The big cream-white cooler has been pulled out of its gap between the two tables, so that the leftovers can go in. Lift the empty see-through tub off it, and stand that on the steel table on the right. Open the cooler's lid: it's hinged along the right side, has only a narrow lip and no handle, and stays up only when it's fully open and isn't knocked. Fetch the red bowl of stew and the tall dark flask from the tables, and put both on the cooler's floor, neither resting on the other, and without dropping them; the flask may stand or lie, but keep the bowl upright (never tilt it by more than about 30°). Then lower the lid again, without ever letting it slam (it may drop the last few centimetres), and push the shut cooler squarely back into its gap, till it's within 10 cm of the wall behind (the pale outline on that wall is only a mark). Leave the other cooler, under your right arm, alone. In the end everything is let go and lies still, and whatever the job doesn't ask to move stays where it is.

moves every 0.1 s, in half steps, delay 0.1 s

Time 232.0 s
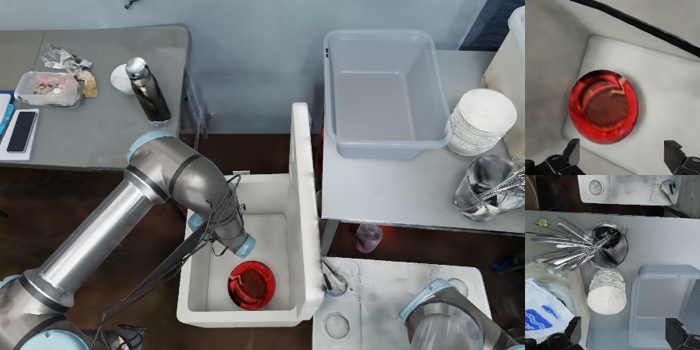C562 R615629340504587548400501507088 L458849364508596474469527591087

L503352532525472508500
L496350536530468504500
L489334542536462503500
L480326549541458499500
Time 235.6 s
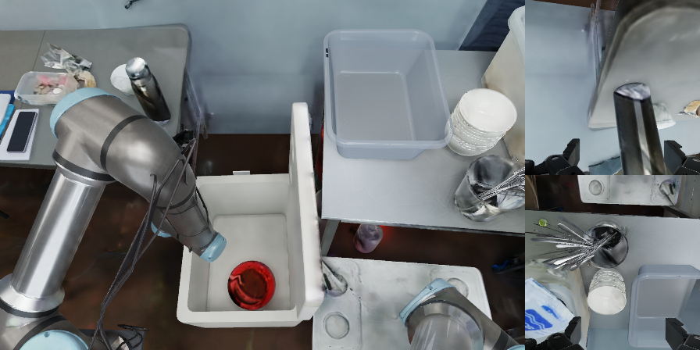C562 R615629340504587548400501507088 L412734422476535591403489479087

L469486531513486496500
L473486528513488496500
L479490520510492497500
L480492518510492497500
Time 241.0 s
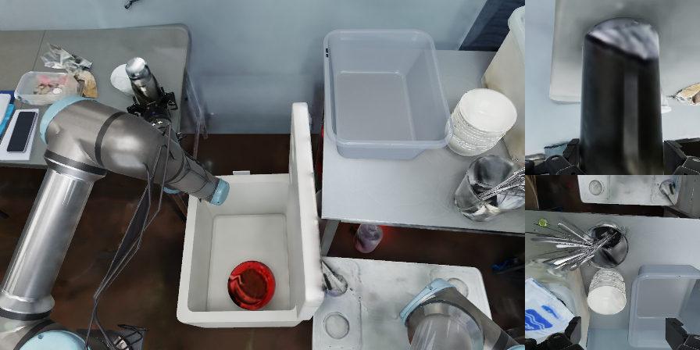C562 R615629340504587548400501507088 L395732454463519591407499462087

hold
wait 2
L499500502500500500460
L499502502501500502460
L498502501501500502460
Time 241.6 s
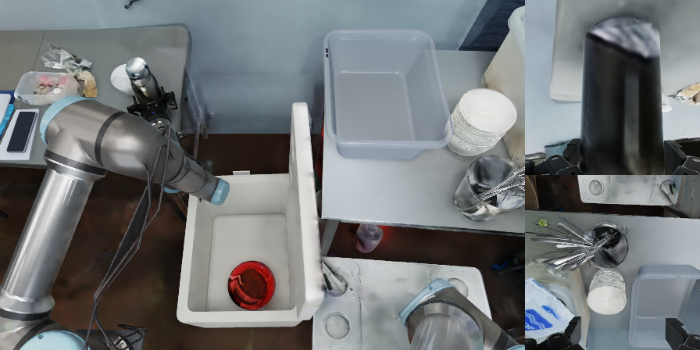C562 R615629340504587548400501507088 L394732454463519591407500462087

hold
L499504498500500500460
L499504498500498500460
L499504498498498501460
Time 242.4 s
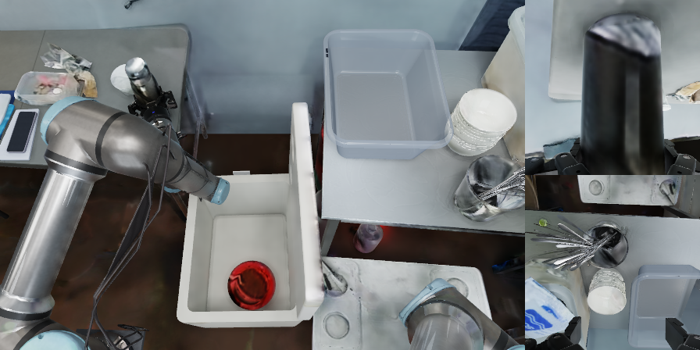C562 R615629340504587548400501507088 L394732454462518591408499462077

L503476497
L505448496
L526416480
L546388464
L572376445
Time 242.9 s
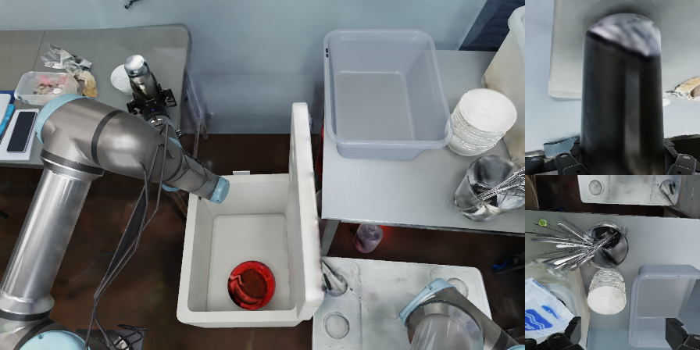C562 R615629340504587548400501507088 L395726453462519591408498462077

L590372427
L603370416
L583400432
L586400429
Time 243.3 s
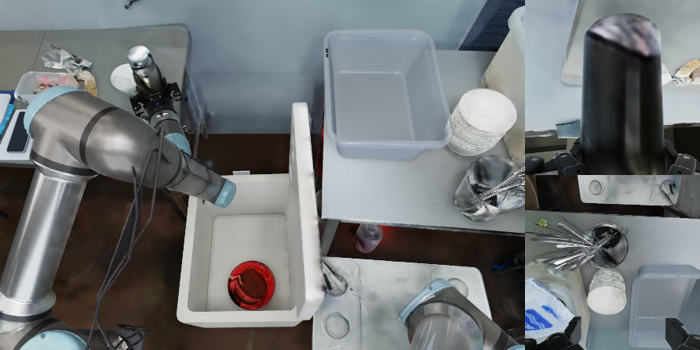C562 R615629340504587548400501507088 L406711445462519591408499462077

L560428448
L542448464
L525468479
L513482488
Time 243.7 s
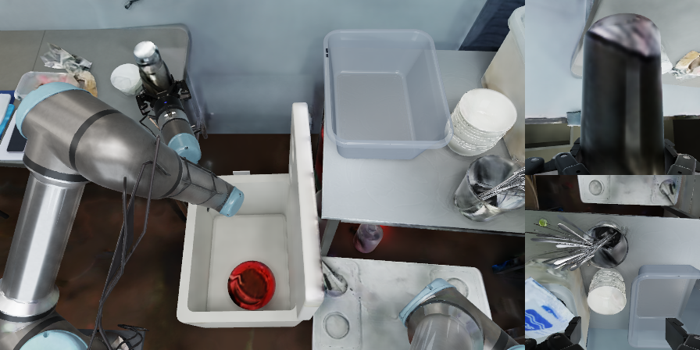C562 R615629340504587548400501507088 L413703439462519591408499462077

L507490494
hold
hold
L497506503
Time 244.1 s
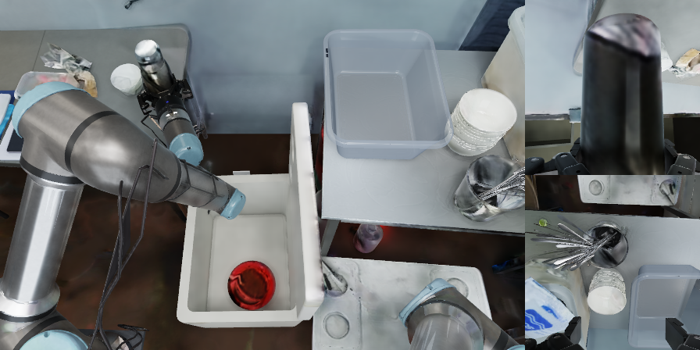C562 R615629340504587548400501507088 L414702438462519591408499462077

L495506505
L495506505
L495506504
L499504502
hold
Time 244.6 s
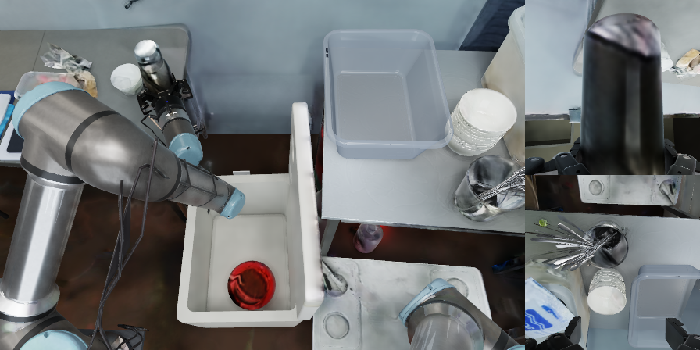C562 R615629340504587548400501507088 L414702439462519591408499462077

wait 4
L508510498499502498490
L529544498498506492490
L557594495494510487490
L589658486488514478490
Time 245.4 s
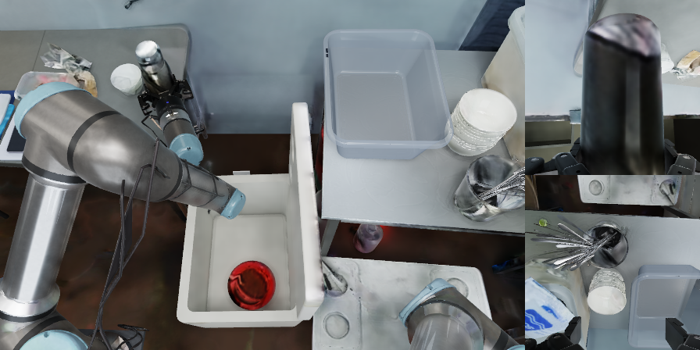C562 R615629340504587548400501507088 L415705439464520591407500463077

L619722473481518470490
L601688474484516473490
L614732456479516468490
L620770432473516464490
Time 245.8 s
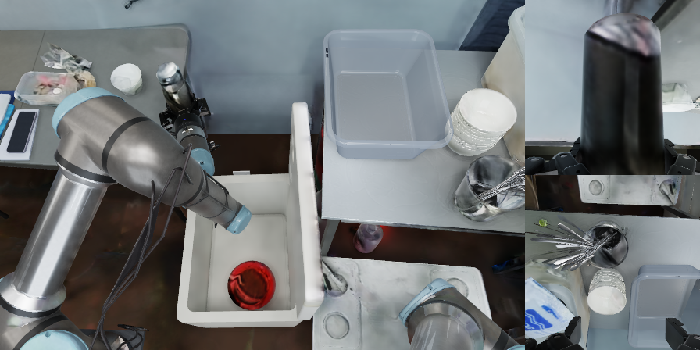C562 R615629340504587548400501507088 L428728436473529592405508469077

L595724439477512471490
L600766412472510466490
L570698429479506475490
L572740401471506471490
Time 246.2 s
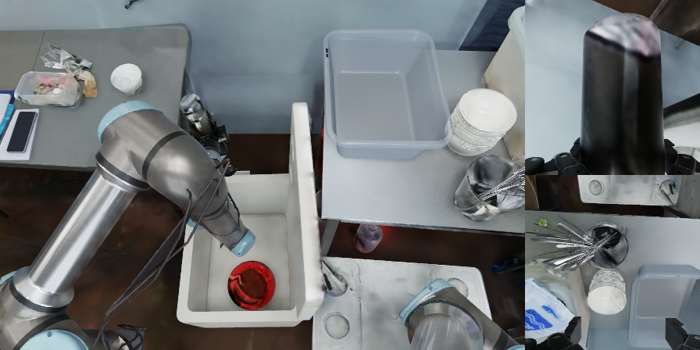C562 R615629340504587548400501507088 L441758428482541589406518473077

L551682422477504477490
L553726390470502473490
L545756361465498470490
L532712381470498475490
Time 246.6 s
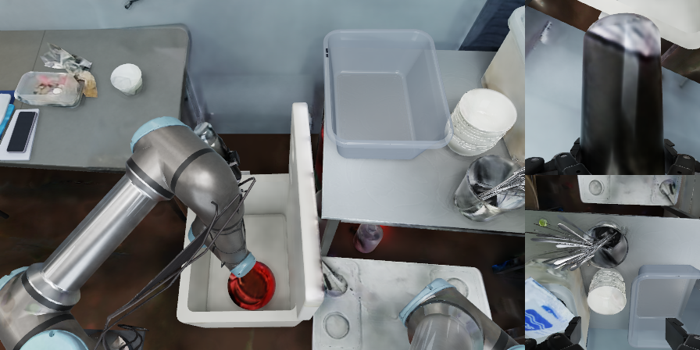C562 R615629340504587548400501507088 L447783417489553584407525472077

L520728362466496476490
L505724353466492476490
L501674382472494483490
L492666380473492485490
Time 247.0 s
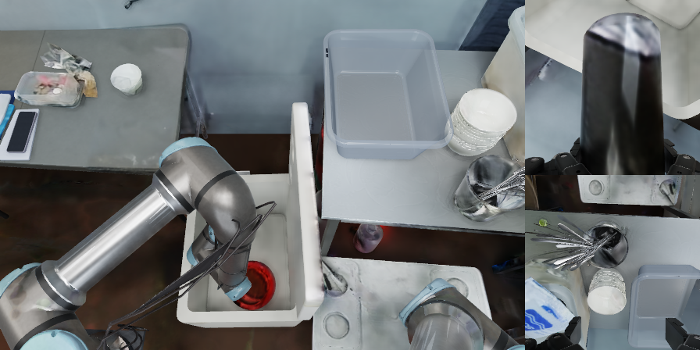C562 R615629340504587548400501507088 L450810400493565576411530466077

L485642392476492488490
L486614411481492491490
L487580437486494494490
L491550461491496496490
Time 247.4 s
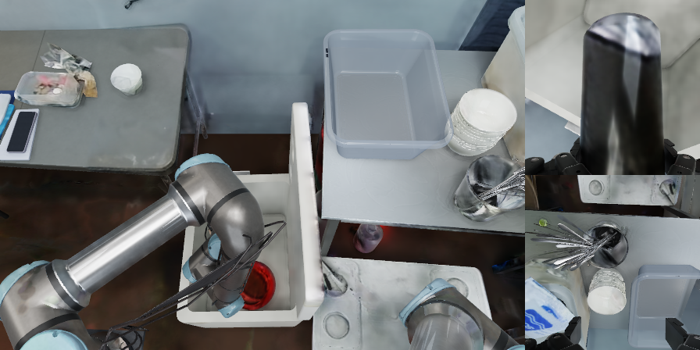C562 R615629340504587548400501507088 L449826388494572570414531461077

L494526479
L497514488
L498508494
L499504496
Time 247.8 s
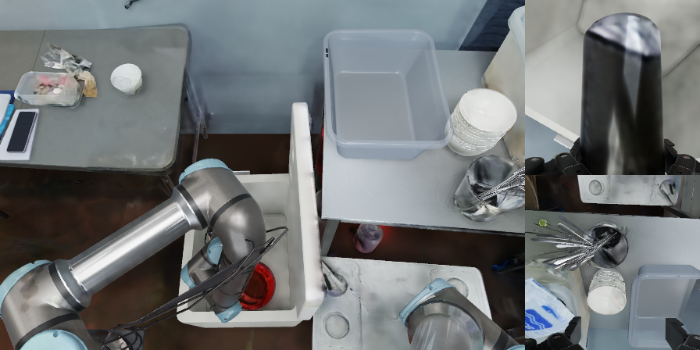C562 R615629340504587548400501507088 L448829386494573568414531459077

hold
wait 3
L502506501499500498490
L507528504496496495490
L517562510492490488490
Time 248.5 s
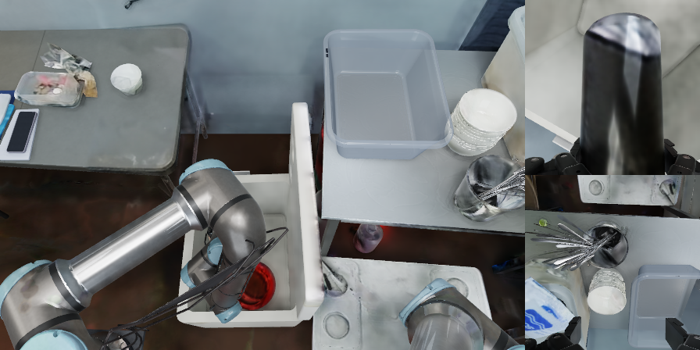C562 R615629340504587548400501507088 L448830386494574568414531459077

L525600516486484481490
L534640520480476474490
L542674524474468468490
L546700525469460463490
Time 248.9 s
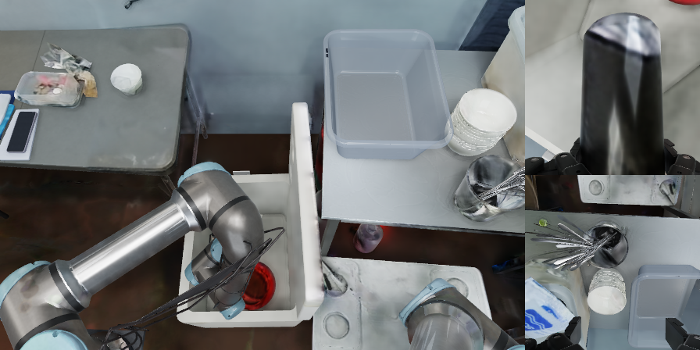C562 R615629340504587548400501507088 L452843387496578563420535451077

L548718524464454458490
L548726524461448457490
L545728521456442454490
L542722517454438455490
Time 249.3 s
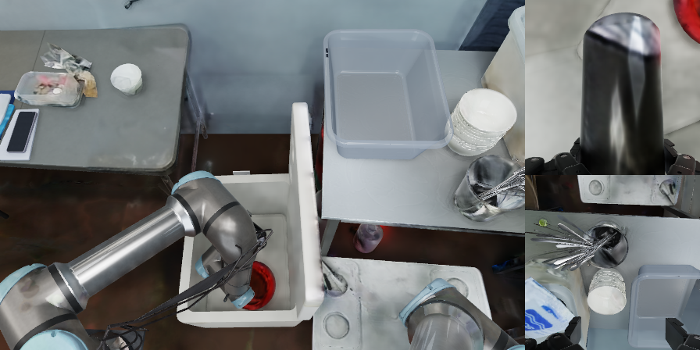C562 R615629340504587548400501507088 L458869390499587549438539431077

L537708513453436457490
L531690508453436459490
L524668504454436463490
L519646501457440466490
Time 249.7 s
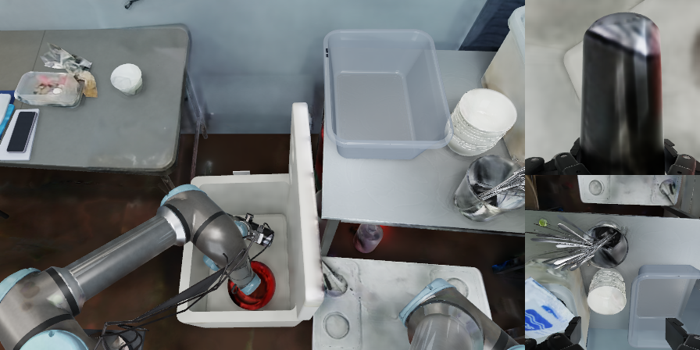C562 R615629340504587548400501507088 L462894391505595532466532412077

L514620498460444469490
L510596497466450474490
L507572496471458479490
L505550496479470485490
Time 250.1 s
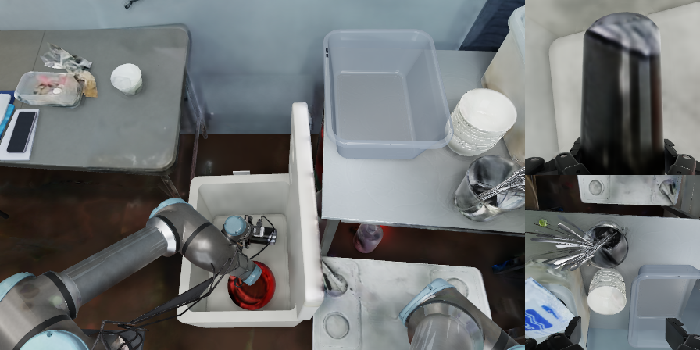C562 R615629340504587548400501507088 L464909391511598518490520402077

L501530498487480491490
L502516499493488496490
L500508500497494497490
hold
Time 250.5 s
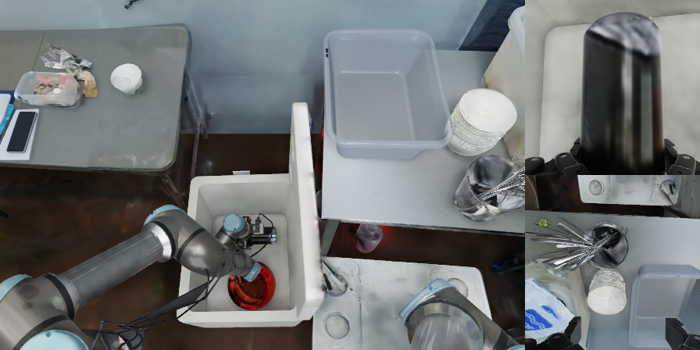C562 R615629340504587548400501507088 L464912390513598514499514401077

hold
hold
hold
hold
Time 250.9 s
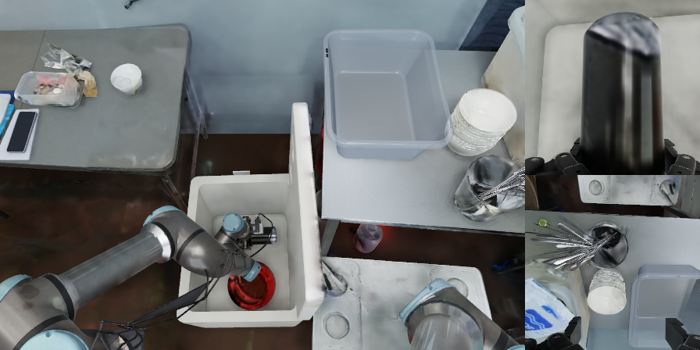C562 R615629340504587548400501507088 L464913391514598514500514401077

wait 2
L501500502
L501504502
L501506502
L500508500
L498508499
L498508499
L498508499
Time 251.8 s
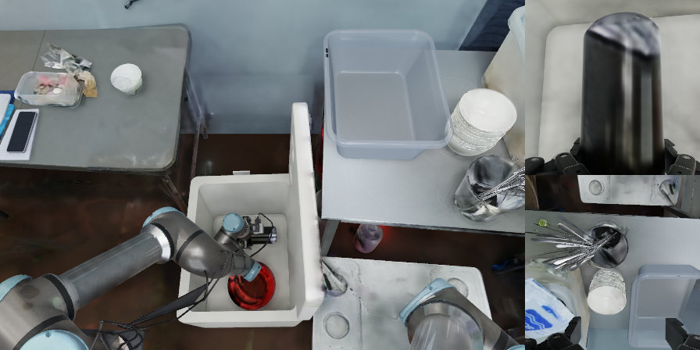C562 R615629340504587548400501507088 L464913391514598514500514401077

L498508501
L500510500
L500508500
L500508500
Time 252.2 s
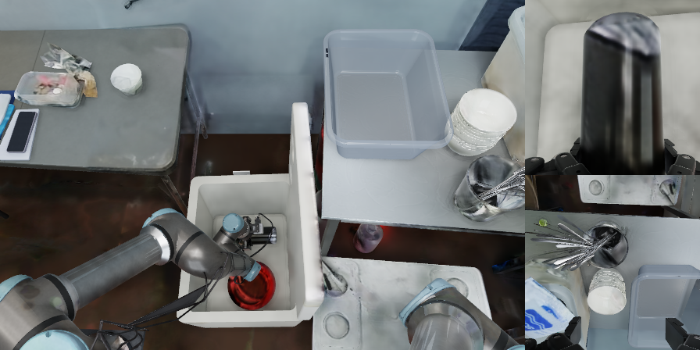C562 R615629340504587548400501507088 L464914391514598514500515401077

L499508498
L498508499
L498510499
L498508499
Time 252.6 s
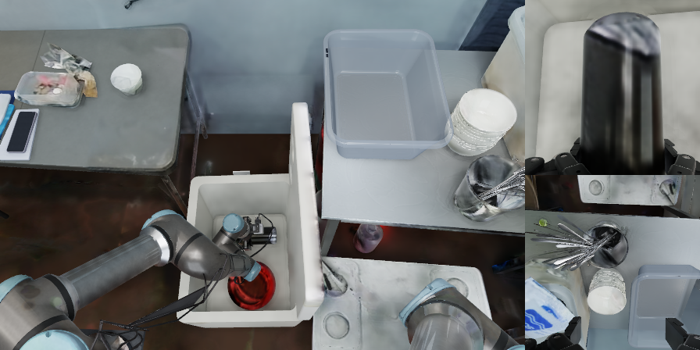C562 R615629340504587548400501507088 L464915391514598514500515401077

L498508501
L498510499
L498510499
L500500500
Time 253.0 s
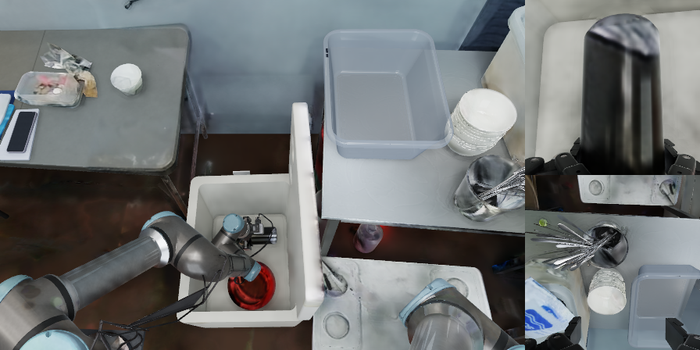C562 R615629340504587548400501507088 L464916391515598515500515401077

L500500500
hold
hold
hold
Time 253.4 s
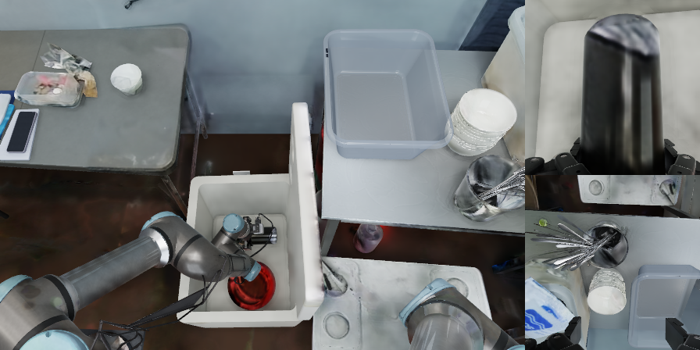C562 R615629340504587548400501507088 L464916391514598514500515401077

hold
hold
hold
L500500500502500499514
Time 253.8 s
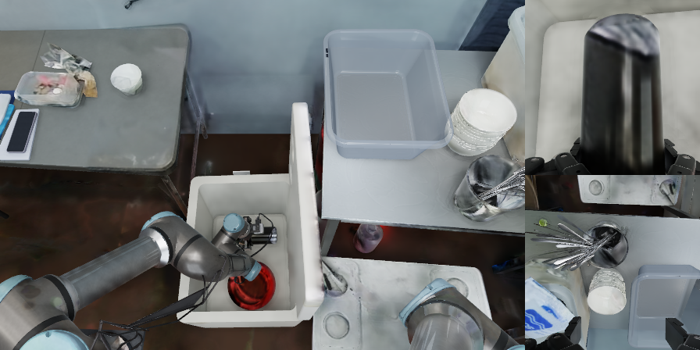C562 R615629340504587548400501507088 L464916391514598514500514401077

L500500500502500499510
L500500500502500499510
L499500498500500500510
L499502496500500500510
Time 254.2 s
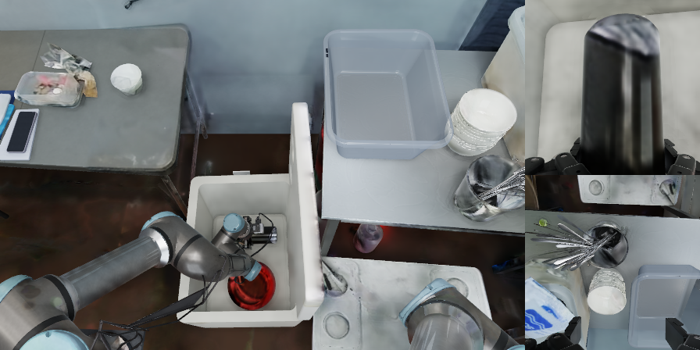C562 R615629340504587548400501507088 L465915392514598515500515401088

L499502496
hold
hold
hold
